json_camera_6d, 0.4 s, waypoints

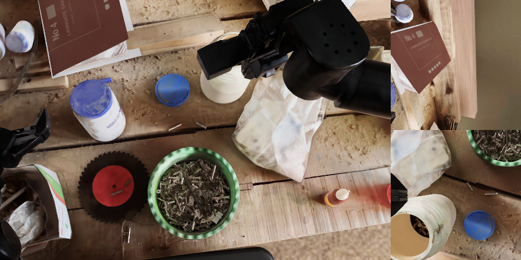R 113 -122 736, -8 20 98, -40 -90 15, 3. L -320 -53 659, 20 -82 53, 98 18 -8, 107. Camera 898, 0 -29 -96
{"right": {"position": [0.113, -0.122, 0.736], "rotation": [-0.912, 0.380, -0.155, -0.402, -0.904, 0.146], "gripper": 0.003}, "left": {"position": [-0.320, -0.053, 0.659], "rotation": [0.028, -0.534, -0.845, 0.979, 0.185, -0.084], "gripper": 0.107}}

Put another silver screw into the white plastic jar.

{"right": {"position": [0.083, -0.178, 0.778], "rotation": [-0.935, 0.320, -0.155, -0.342, -0.929, 0.144], "gripper": 0.000}, "left": {"position": [-0.320, -0.053, 0.659], "rotation": [0.028, -0.534, -0.845, 0.979, 0.185, -0.084], "gripper": 0.107}}
